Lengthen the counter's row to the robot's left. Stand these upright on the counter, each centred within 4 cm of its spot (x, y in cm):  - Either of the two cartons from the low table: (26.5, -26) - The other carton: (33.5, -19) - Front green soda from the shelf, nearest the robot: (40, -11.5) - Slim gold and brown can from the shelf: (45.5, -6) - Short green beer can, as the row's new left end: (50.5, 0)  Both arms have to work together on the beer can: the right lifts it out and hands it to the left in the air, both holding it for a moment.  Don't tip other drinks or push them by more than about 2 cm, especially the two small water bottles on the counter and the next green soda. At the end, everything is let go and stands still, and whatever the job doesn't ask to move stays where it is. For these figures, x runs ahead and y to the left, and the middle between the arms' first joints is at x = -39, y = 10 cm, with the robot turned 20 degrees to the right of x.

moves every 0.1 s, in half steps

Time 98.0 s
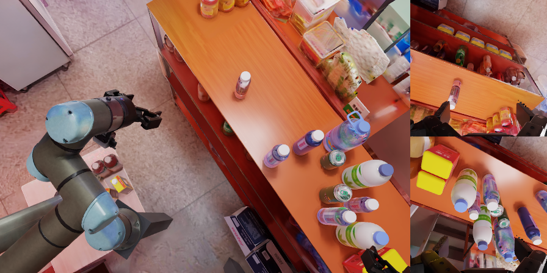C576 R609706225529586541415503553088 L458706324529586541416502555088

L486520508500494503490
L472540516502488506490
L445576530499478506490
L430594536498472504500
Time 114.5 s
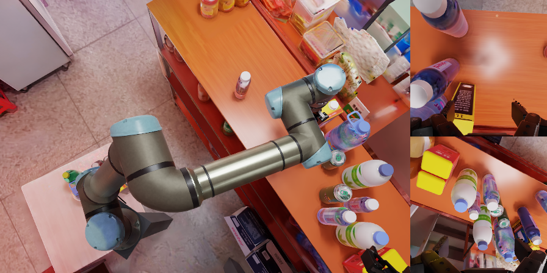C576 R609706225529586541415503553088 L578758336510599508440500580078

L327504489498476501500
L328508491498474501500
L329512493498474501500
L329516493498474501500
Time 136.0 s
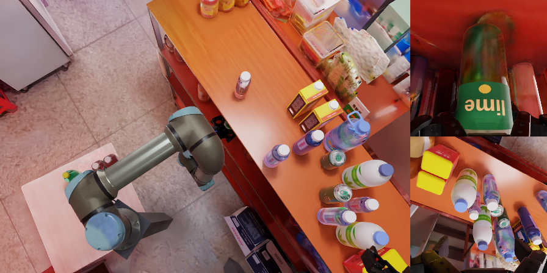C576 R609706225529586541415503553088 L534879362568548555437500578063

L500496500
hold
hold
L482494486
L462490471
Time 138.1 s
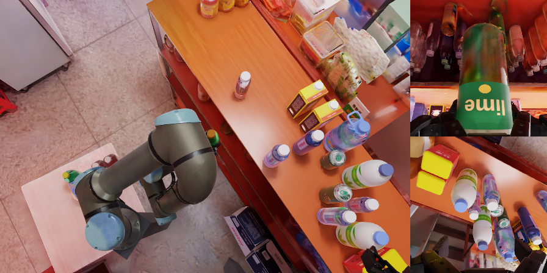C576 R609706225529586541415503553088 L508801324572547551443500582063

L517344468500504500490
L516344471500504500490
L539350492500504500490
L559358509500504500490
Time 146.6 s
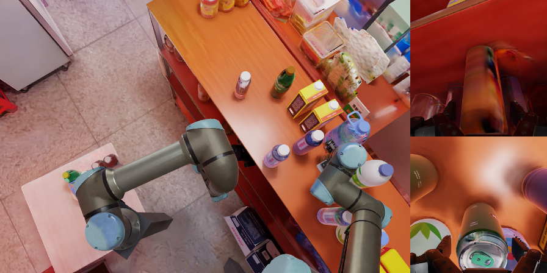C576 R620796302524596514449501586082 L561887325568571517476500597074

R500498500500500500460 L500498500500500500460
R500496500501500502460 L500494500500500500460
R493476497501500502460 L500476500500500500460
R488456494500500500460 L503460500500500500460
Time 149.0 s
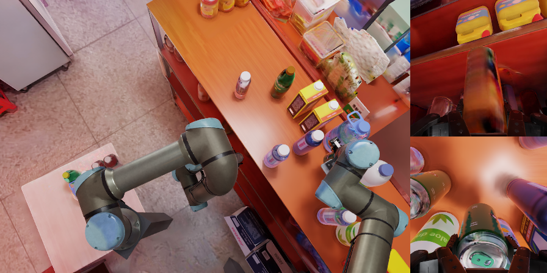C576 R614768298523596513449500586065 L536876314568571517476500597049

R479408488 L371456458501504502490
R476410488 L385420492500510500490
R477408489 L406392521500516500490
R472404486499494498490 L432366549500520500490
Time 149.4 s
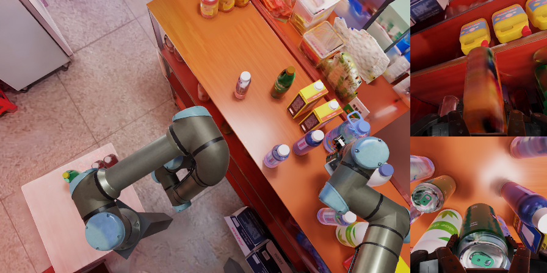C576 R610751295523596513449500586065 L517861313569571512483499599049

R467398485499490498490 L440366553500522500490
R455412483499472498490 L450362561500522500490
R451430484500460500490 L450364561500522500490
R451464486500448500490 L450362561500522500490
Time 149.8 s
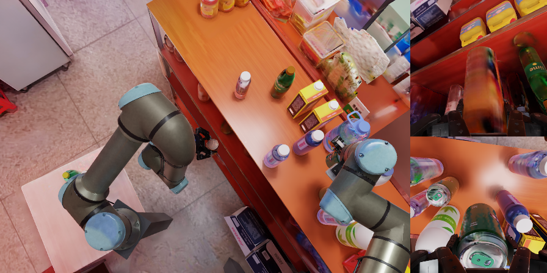C576 R602736292521596517434501575065 L507836324570571503497499600049

R453484490500448500490 L449362562500522500490
R456498490500448500490 L447362560500522500490
R456496490501448502490 L451362562500522500490
R457496489501448502490 L451362562502522499490
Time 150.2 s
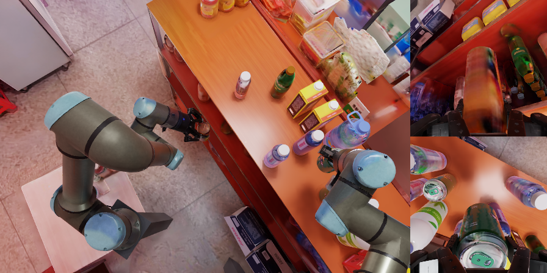C576 R594734290514596524413501549065 L498811335569572492511500599049

R457496489500446500490 L450360564502522499490
R457496489500448500490 L454362566502522499490
R456496487498448501490 L457362570500522500490
R456496487498448501490 L481372586500522500490
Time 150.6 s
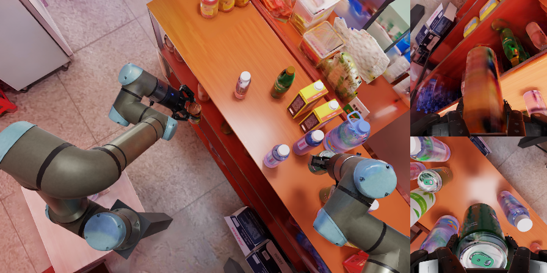C576 R586733288505596527402501518065 L490786347568571483525499597049

R457498489500446500490 L500382599500524500490
R457498489500446500490 L539410615499522498490
R457498489500448500490 L561436621499522498490
R456496487498448501490 L589472623500518500490
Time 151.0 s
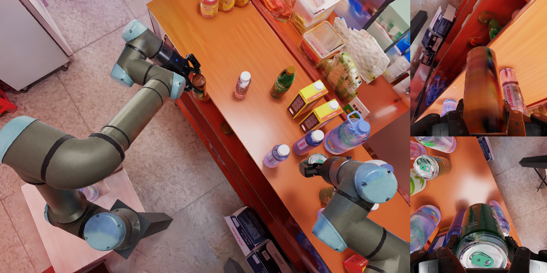C576 R578732286496596527401501484065 L496770368566571474538499593049

R456494490500448500490 L600488618500516500490
R456494490500446500490 L609504616498514501490
R456494490500448500490 L609506613498514501490
R456494490500448500490 L622512600498512501490
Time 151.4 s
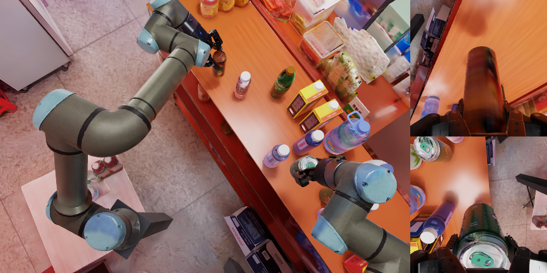C576 R571731284488596524412501452065 L516769389563571468546499589049

R457494492500450500490 L629518587500512500490
R467496492500462500490 L643526554500508500490
R476496495501472502490 L651530531500508500490
R489500498501486502490 L655536492
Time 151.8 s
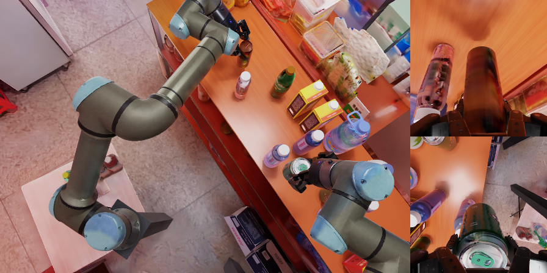C576 R565730283483596521425501434065 L542773399561571465551499586049

R494500502500494500490 L653540476
L641550462
L632558464
L586568475
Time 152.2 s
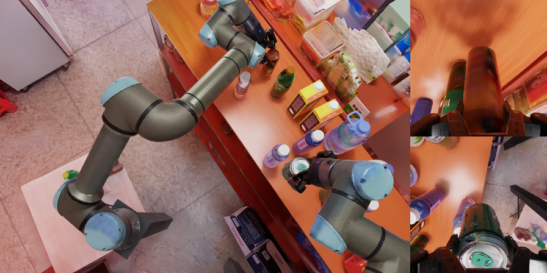C576 R565730283483596521426501433065 L567781393561571465551499586049

L548572485
L512562496
L505550496
L499528498
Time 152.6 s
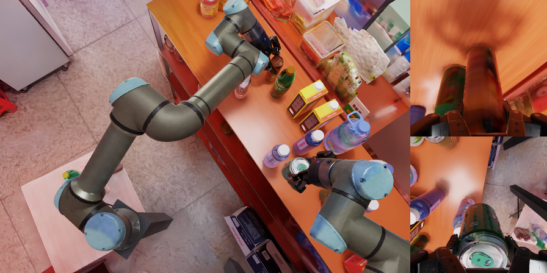C576 R565730283483596520426501433065 L570790392561571465551499586049

L499516498
L499508498
L499508498
L499506498
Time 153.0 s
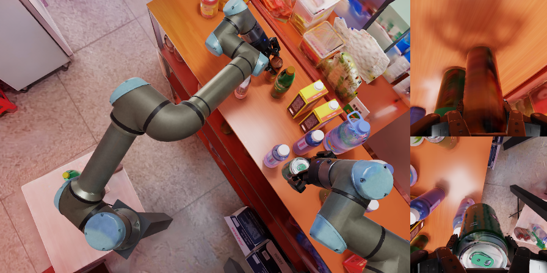C576 R565730283482596520426501433065 L570791392561571465551499586049

L500504500
hold
hold
hold
hold
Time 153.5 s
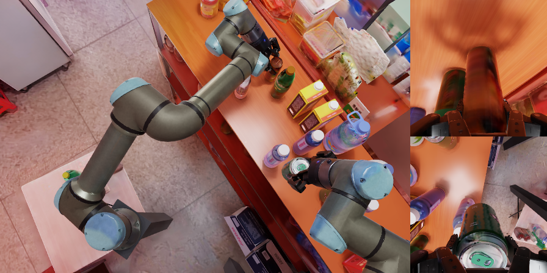C576 R565730283482596520426501433065 L570791392561571464551499586049

L500504500498500501517
L502508499498500501517
L489490505498500501517
L477470512498500501514
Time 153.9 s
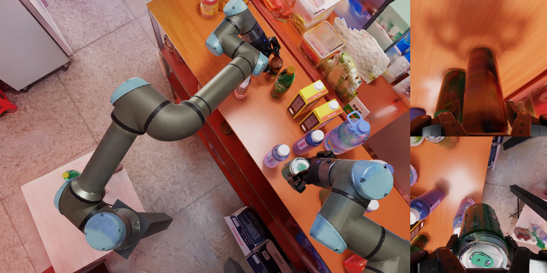C576 R565730283482596520426501433065 L569791393560571464551501586065

L451436528
L438414540
R485500521500492500490 L417398543
R471500541498484501490 L408390537500498497500
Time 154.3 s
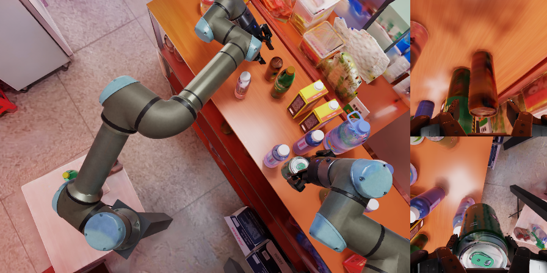C576 R564730285482596520428501431065 L557777399560571463551501586066

R446500576498472501490 L396386503498494494500
R433500595498466501490 L390388474496490491500
R422504614501462502490 L395410423495486489500
R423508615500462500490 L404424399495484486500
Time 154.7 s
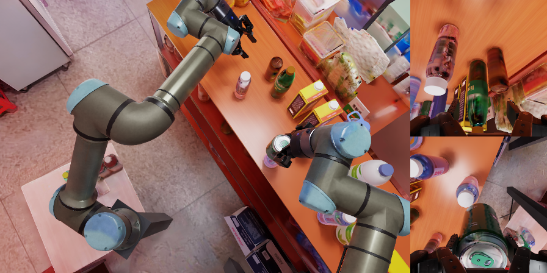C576 R552730302478596516444500417065 L538760392566567466546501589066

R426522616500464500490 L414440375495482486522
R426528616500466500490 L415446372495482486522
R432546614500470500490 L417448368495482486521
R435552611500472500490 L418448367495482486510
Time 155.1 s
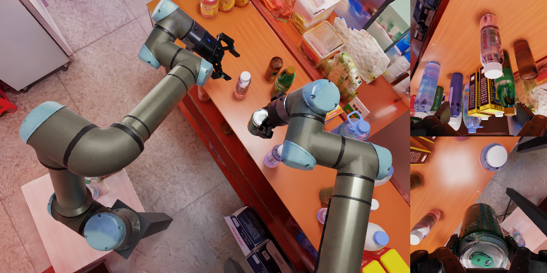C576 R538736324475596511462500408065 L523750369575560472535500594088

R445560604500478500490 L424452378495484486500
R449562596500480500490 L431456387496484488500
R461550573498486501490 L447468417496488491500
R471538556500488500490 L463476438498492494500
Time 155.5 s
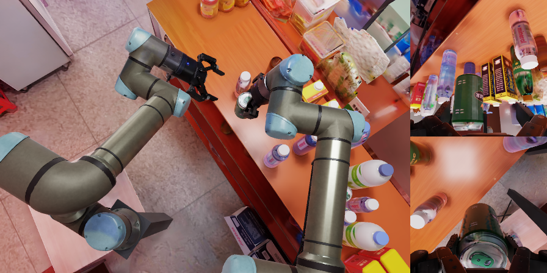C576 R530746340474596508473500404065 L512743350581554477527501596087

R489516525 L483488473
R494508512 L491494487
hold
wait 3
L518508494
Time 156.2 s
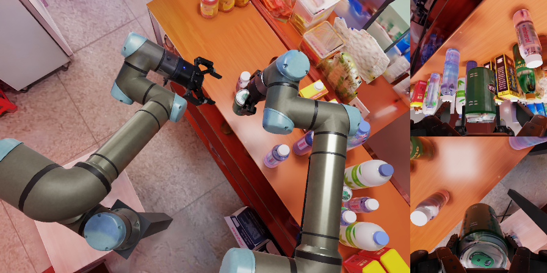C576 R529748342473596507475500403065 L510742348582553478526500597087

L535520490
L566538482499498498500
L580550477
L584554476
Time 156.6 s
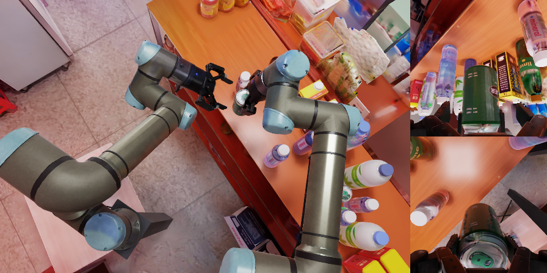C576 R529748342474596507475500403065 L522748344582552478525500597087

L575552478
L557540483
L545532487
L524518495
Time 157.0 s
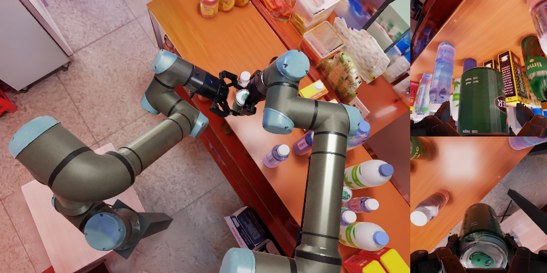C576 R529748342474596507475500403065 L531755342582552478525500597087

L510510497
hold
hold
L501502502500500500460
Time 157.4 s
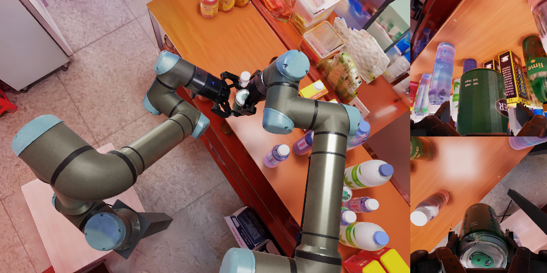C576 R529748342474596507475500403065 L532756341582552478525500597087

L501502502500500500460
L501500502500500500460
L500498500500500500460
L501500502501500502460
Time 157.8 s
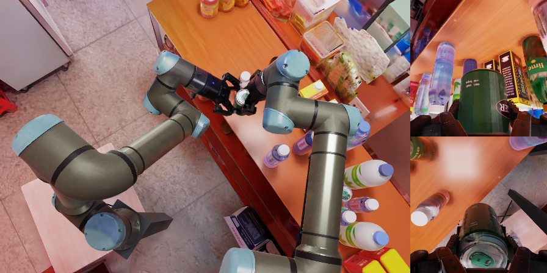C576 R529748343474596507475501403065 L532756341582552478525501597064

L501500502500500500460
L501500502500500500460
hold
hold
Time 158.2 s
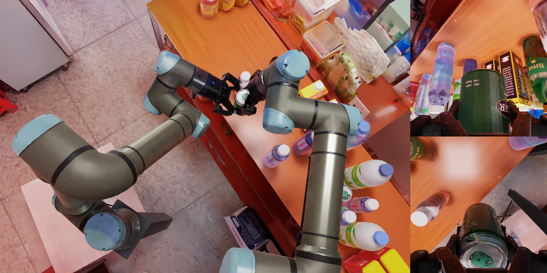C576 R529748343474596507475501403065 L532756341582553478525501597064

hold
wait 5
R499498498498500501523
R498498497498500501523
R502484496498500501523
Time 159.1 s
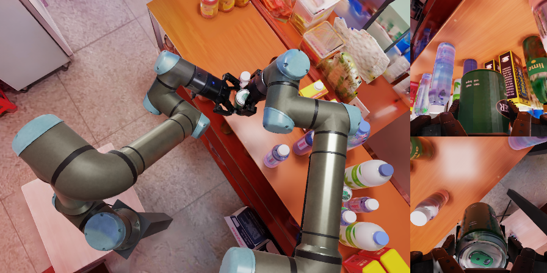C576 R529747342473596507475500403079 L532756341582553478525501597064

R508472497500500500515
R517442493
R522422489
R519414464 L487498519
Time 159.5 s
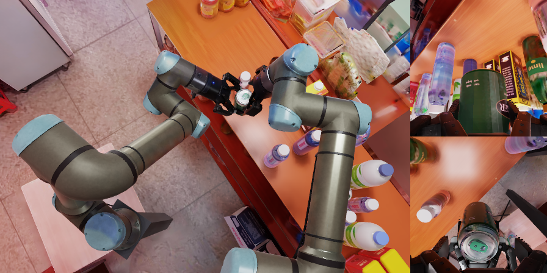C576 R531738341473596507475500403088 L532756342582553478525501597064

R513422443 L475498540503502500490
R503446416 L454496576502504499490
R496462406 L443498595502506499490
R491478403 L430496618500508500490
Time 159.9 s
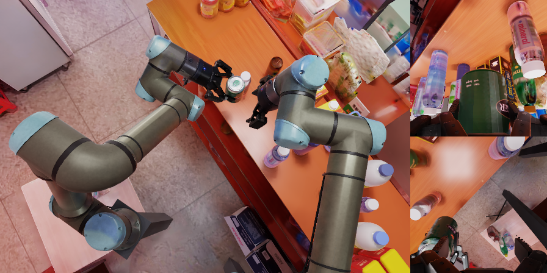C576 R532728326473596507475500403088 L524755356582553476528500596064

R492478407 L425498626500508500490
R494484427 L435504636500510500490
R495486445 L446514640499510498490
R498492474 L487534635500512500490
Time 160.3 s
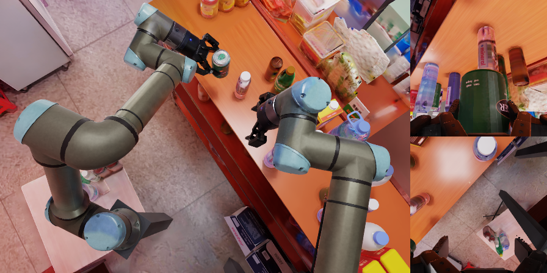C576 R530725314473596507475500403088 L513757380580553471534500594064

R501496487 L518552630500512500490
L568572601500514500490
L590580580500514500490
L616584552499512498490
